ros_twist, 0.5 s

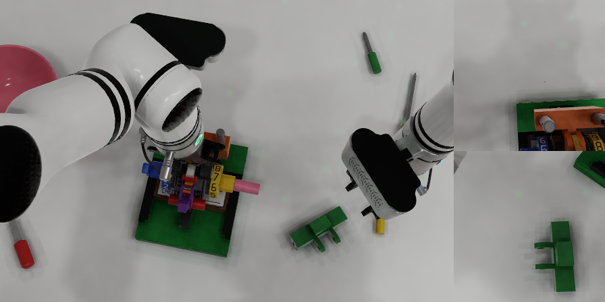R 329 -191 65, -10 25 -96, 91 42 1, 34. L 382 30 130, 10 -6 -99, -30 -95 3, 12. Camera 102 9 1035, 30 -3 -95, -9 -100 0

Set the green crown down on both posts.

right_twist: {linear: {x: -0.022, y: 0.042, z: -0.042}, angular: {x: 0.02, y: -0.13, z: 0.01}}
right_gripper: {position: 0.034}
left_twist: {linear: {x: 0.000, y: 0.000, z: 0.000}, angular: {x: 0.00, y: 0.00, z: 0.00}}
left_gripper: {position: 0.010}
